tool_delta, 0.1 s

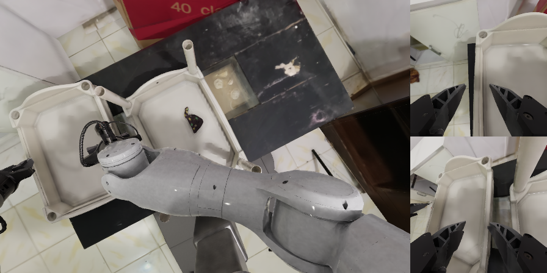R -281 602 4, -55 81 21, 80 43 43, 49. L -550 626 -55, -25 87 44, 92 7 38, 47. Camera 767, 0 100 4, 100 0 0

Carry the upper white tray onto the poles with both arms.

R485509502495496504501 L500500500500500500501
